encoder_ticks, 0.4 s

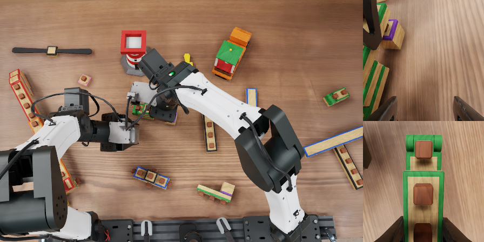R joints 42 122 96 -51 -9 -36, 333 72 63, 6 26 -96, 98 -22 0, 31. L joints 4 97 43 -32 47 100, 270 144 46, 11 -73 -68, -98 5 -21, 49. Camera 27 25 885, 31 -2 -95, -3 -100 1
2521,3442,3139,1472,1948,1642,31,2090,3148,2540,1689,2586,3188,49

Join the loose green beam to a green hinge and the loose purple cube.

2521,3442,3135,1473,1948,1641,0,2090,3148,2540,1689,2586,3188,49
